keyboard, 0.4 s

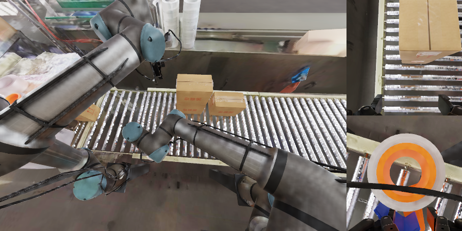R -171 678 95, 1 100 0, -98 1 -22, 54. L -77 415 443, 16 99 -1, -7 0 -100, 88. Camera 740, -3 92 39, 100 4 0

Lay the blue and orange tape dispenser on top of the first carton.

R> d1 r24 x40
